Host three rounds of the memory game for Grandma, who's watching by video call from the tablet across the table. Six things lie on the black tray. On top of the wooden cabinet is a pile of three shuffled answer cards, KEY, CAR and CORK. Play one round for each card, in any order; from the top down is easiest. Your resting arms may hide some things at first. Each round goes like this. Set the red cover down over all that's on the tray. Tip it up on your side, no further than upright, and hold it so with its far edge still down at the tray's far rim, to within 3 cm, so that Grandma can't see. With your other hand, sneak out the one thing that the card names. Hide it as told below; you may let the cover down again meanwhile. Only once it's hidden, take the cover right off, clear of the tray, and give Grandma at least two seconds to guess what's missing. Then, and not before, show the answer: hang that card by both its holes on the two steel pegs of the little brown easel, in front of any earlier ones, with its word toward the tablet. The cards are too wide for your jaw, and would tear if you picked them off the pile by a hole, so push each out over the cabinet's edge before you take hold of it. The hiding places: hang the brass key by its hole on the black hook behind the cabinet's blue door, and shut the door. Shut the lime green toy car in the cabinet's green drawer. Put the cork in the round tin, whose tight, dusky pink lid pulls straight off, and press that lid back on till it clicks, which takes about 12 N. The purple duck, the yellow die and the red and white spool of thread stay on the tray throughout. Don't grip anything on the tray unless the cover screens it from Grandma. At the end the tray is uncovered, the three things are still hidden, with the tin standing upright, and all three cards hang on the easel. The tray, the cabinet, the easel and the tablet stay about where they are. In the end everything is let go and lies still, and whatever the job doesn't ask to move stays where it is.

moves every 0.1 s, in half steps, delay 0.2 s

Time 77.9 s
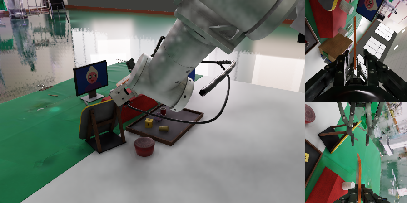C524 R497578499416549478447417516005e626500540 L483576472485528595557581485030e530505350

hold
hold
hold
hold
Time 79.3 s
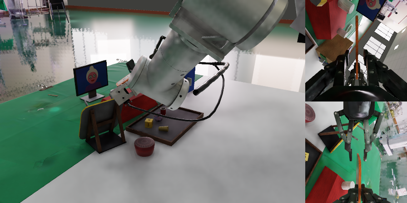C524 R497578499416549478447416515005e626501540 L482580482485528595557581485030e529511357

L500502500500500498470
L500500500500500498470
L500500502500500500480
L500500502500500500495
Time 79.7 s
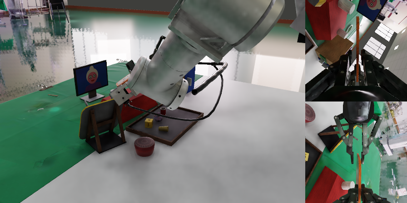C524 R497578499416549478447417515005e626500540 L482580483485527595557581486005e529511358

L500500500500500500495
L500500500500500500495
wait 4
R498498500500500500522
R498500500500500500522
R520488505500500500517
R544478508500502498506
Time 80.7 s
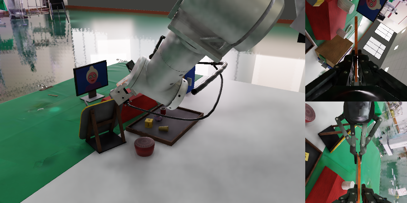C524 R496577499416549478447416515021e628500540 L482580483485528595557581485005e529511358

R544470506502504498500
R534464495502504498500e544498494
R517460485504510496500e525520483 L490490492494492500495
R503456480506516494500 L479482481488486502495
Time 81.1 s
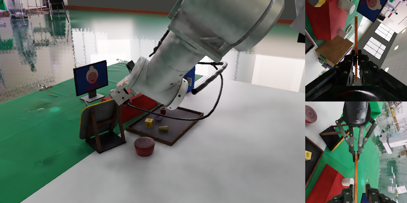C524 R504571500416550481447416515026e632498540 L482580483485528595557581485005e529510356

R483456467508512494500 L461468469478478503495
R471462471510510492500 L445462462470472503495
R451470464514498491500e413542477 L443462462466472503495
R440476452514486491500e399532476 L441470464464474501495
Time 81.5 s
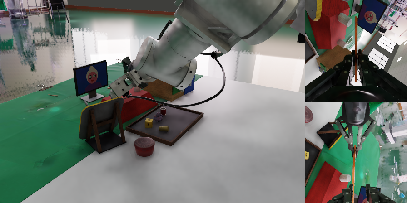C524 R502564498417556494444419515026e627503537 L473577476470543585559579481005e530506350

R434490455514474491500 L432480457458484502495
R438508458516460489500 L420482453454492504495
R453516468512462488500 L424494445450506506495
R467514477508468492500e452486496 L440506446448516502495
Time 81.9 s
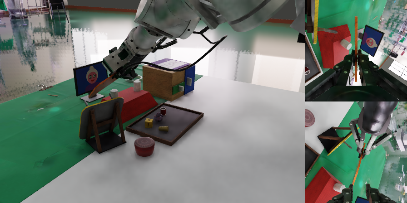C524 R491563486425564483436423494026e610505535 L460575466460567563562570465005e524498350

R482510489506484496500e483514485 L454514450458518502495
R492504500 L467512467472516503495
R502506498 L485532483484508501495
R502506500 L488544496494502502495
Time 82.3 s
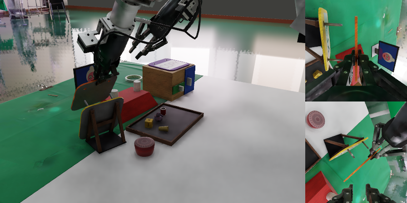C524 R486564483430567476435426482026e603502535 L453578457466583544555556438005e513491356

R502506500e504514490 L498532500
R502504498e504514490 L500514494
hold
hold
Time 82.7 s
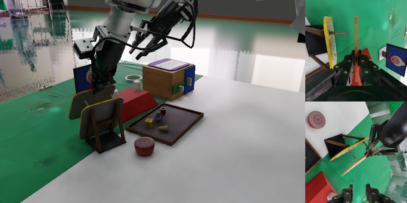C524 R486565483430567476435426482026e603504535 L452584457466584543554554436005e512492359

hold
hold
hold
hold
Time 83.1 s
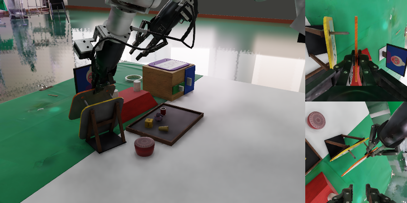C524 R486565483430567476435426482026e603504534 L452584457466584542554554436005e512492359

hold
hold
L508506494
L517512487
L517516483
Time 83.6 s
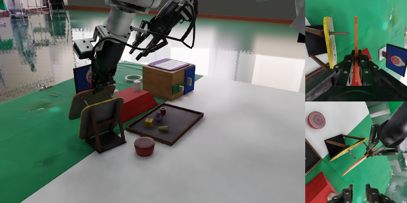C524 R486565483430567476435426482026e603504534 L452584457466584543554555436005e512492358

L513514484
L509510486498500498495
L508510488494500496495
L511512486488500492495
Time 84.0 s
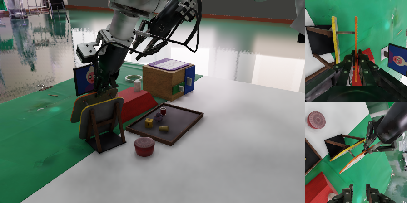C524 R486565483430567476435426482026e603504534 L454586454466584542554554436005e513492357

L513514486486500487495
L506506494492500492495
hold
hold
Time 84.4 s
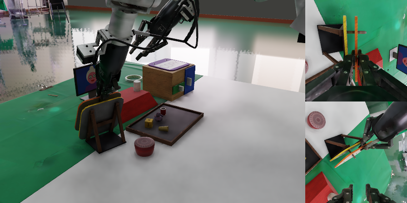C524 R486565483430567476435426482026e603504534 L456589451472589536557546432005e511491359

hold
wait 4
R512518492506490504540 L500500500500500500514
R523538485514482507540 L500500500500500500510
R539566479524472511540 L500500500500500500508
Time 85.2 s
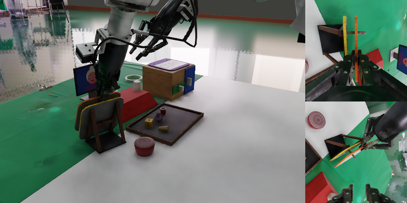C524 R486565482429566475437425479037e605505534 L456589452472589536557545432006e511491360

R541574472531462519529e561538480
R547586472533458519517e567542476 L506478492
R545586474533460519508 L513458484
R543584478535460521500 L513450480500498502540
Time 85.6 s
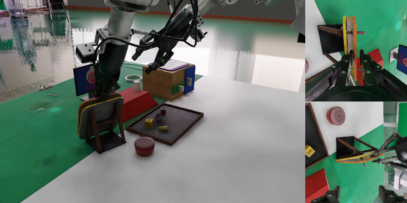C524 R492578477428562471458426448082e613510532 L457588451473589536557545432014e511490358

R547588468535458521500 L515452481500496500540
R549588466535460521500e537528471 L517476487500488496540
R553588462535460521500e535532465 L516496491500478492538
R550584450533460519500 L524512491501464486527
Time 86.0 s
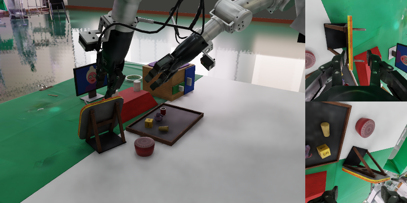C524 R499593472426558465492441420084e621515527 L460580447472590534562544435054e512487355

R546582444535460519500 L528518489501452482515e501536526
R534572435531464519500e508538444 L532524489501446482505e501542534
R523566433525470517500 L532526489501442480500
R501558428529468519500 L534530487499442478500
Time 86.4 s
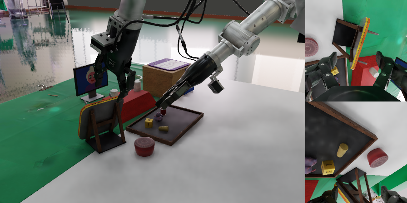C524 R507608460428556458526465410084e623522519 L465584442473593525585536461081e511492359

R487558421533464519500 L531532487501440480500
R480546435527470517500 L537538485501442480500
R480536453523474515500 L541544482499442478500
R487520481512486506500 L549554482499440478500
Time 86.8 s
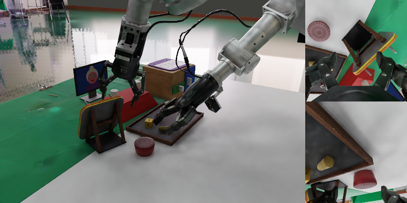C524 R505618445431555453551490415084e619528508 L473591438479597515598521502082e512499367

R494506498 L555564482501440478500
R500502504 L559572478501442478500
L559574476499442478500
L549560482499452484500
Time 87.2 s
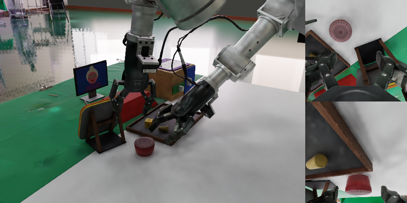C524 R503620442433556451557497418084e614529504 L486604433490599508589506544082e514505371

L538548487500462488500e512512500
L518526493500480494500e502502498
Re506502494 L504508492
Re506502494 L498500496
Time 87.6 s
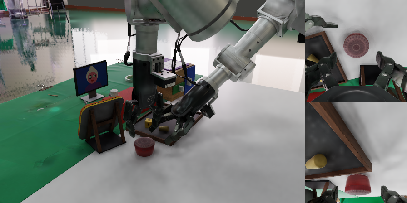C524 R503620442433556451557496418084e614529504 L495614430497600507574498567082e517509372

hold
hold
hold
hold
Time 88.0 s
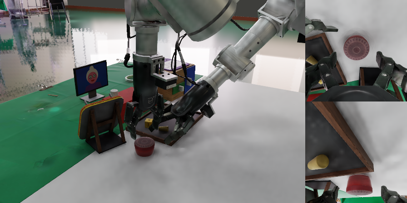C524 R503620443433556452556496417084e615529503 L495614430497600506574498567082e517509372

hold
hold
hold
L498522498
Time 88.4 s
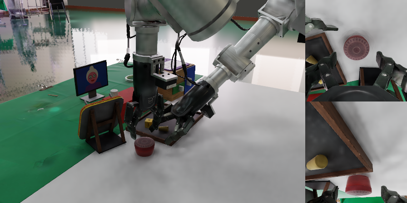C524 R503620442433556451557496418084e615529503 L495614430497600506574498567082e518509372

L498546498
L504550498
L504540500
L500520502
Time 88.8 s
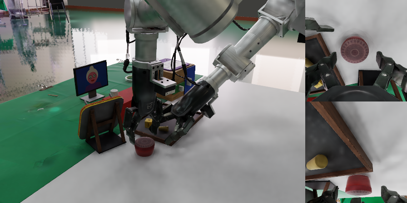C524 R503620442433556451557496418084e615529503 L494620430497600506574498567082e518511373

L502506502
L502502502502500500460
L502500504502500500460
L500500500500500500460
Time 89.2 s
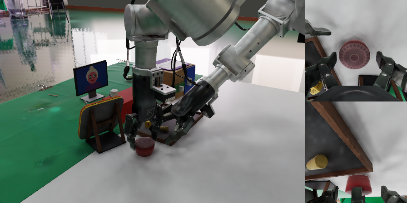C524 R503620442433556451557496418084e615529503 L494623430497600506574498567072e519512374

L500500502500500500460
L500500502500500500460
L500500502500500500460
R482510491 L500494502
